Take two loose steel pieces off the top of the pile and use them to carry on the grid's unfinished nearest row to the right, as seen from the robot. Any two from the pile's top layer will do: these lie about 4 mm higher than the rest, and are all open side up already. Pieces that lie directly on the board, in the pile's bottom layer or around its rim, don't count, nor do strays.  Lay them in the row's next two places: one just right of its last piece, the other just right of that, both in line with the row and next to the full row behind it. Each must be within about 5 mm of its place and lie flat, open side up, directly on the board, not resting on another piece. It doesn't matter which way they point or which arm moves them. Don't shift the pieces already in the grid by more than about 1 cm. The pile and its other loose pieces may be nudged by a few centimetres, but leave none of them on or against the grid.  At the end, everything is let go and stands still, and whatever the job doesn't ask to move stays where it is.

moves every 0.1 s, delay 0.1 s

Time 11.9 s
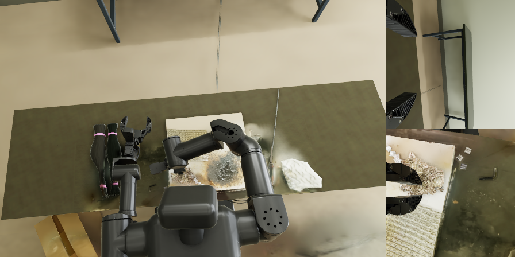C571 R476838308501600503462498593020e536731315 L421818381503528596600501497105e426779237

R484506464498483501500
R489509473498488500500
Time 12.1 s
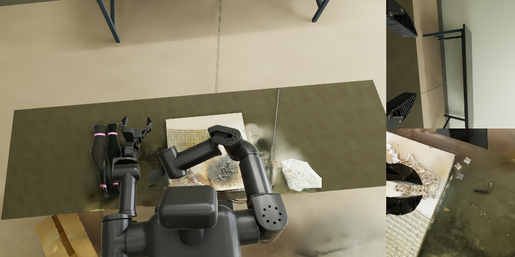C571 R472839303501600503451498587020e536738312 L421818381503528596600501497105e426779237

R493512479498493500500
R498511488498497500500
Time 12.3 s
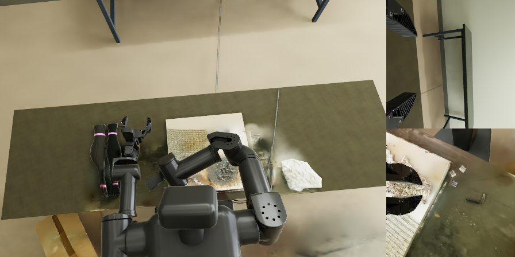C571 R470841299500600502446499584020e536743309 L421818381503528596600501497105e426779237

R501508493
R501506500
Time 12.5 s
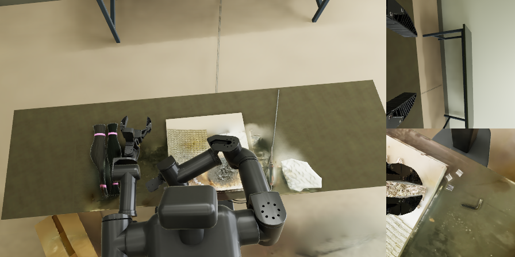C571 R470842298500600500445500584020e536745308 L421818381503528596600501497105e426779237

R501505500
R501504499
